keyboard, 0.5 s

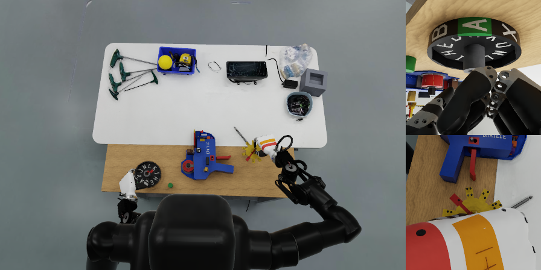R 241 1173 292, -50 86 -5, -11 -1 99, 14, tips -40 131 183, -44 170 202, -46 125 145, -65 132 133, -87 137 128. L -271 1238 186, 53 64 55, -72 0 69, 44, tips 35 99 196, 38 176 208, 41 119 149, 61 124 139, 84 127 136. Camera 1306, 0 96 29, 100 0 0

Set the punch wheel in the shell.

R> a45 r1 s47 q20 x14 L> z6
